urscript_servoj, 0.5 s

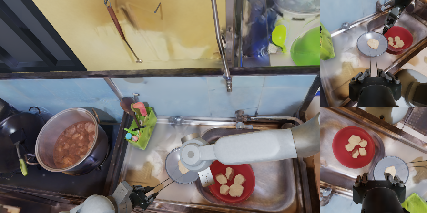R joints 13 61 -74 104 -31 14 -70, 436 -58 213, 20 2 -98, -7 100 1, 52. L joints -29 -23 102 -122 -78 29 -7, 375 139 223, 29 -42 -86, -82 -58 0, 26. Camera 148 -70 1158, 54 10 -84, -18 -95 -24
servoj([0.2312, 1.0652, -1.2970, 1.8118, -0.5370, 0.2360, -1.2241]) # right
rq_move(124) # right
servoj([-0.5005, -0.3935, 1.7828, -2.1336, -1.3661, 0.5009, -0.1166]) # left
rq_move(190) # left

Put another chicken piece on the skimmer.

servoj([0.1675, 0.9266, -1.3692, 1.8727, -0.6058, 0.0928, -1.1777]) # right
rq_move(121) # right
rq_move(255) # left
